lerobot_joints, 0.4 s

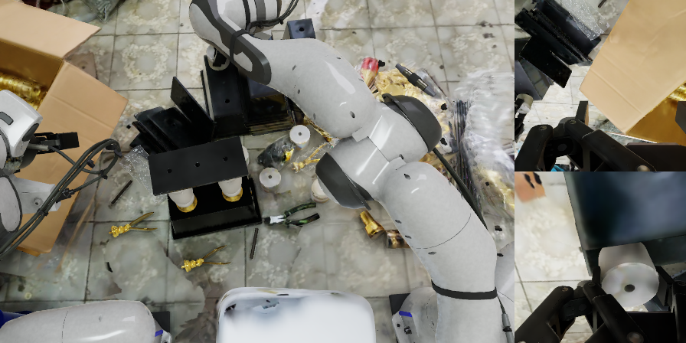R joints 42 60 -22 -48 34 110 -67, 682 108 161, -1 24 -97, -100 7 2, 56. L joints 4 -64 8 -162 3 126 7, 344 411 396, 48 -1 -88, 0 100 -2, 88. Camera -31 41 1134, 36 -1 -93, -7 -100 -2
{"right_j1.pos": 41.5, "right_j2.pos": 59.9, "right_j3.pos": -22.3, "right_j4.pos": -48.2, "right_j5.pos": 33.6, "right_j6.pos": 110.3, "right_j7.pos": -67.3, "right_grip.pos": 63, "left_j1.pos": 4.3, "left_j2.pos": -63.9, "left_j3.pos": 8.3, "left_j4.pos": -161.8, "left_j5.pos": 2.6, "left_j6.pos": 126.4, "left_j7.pos": 6.8, "left_grip.pos": 100}

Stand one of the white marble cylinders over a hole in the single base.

{"right_j1.pos": 41.6, "right_j2.pos": 59.7, "right_j3.pos": -21.5, "right_j4.pos": -51.9, "right_j5.pos": 34.3, "right_j6.pos": 114.7, "right_j7.pos": -70.2, "right_grip.pos": 18, "left_j1.pos": 4.3, "left_j2.pos": -63.9, "left_j3.pos": 8.3, "left_j4.pos": -161.8, "left_j5.pos": 2.6, "left_j6.pos": 126.4, "left_j7.pos": 6.8, "left_grip.pos": 100}
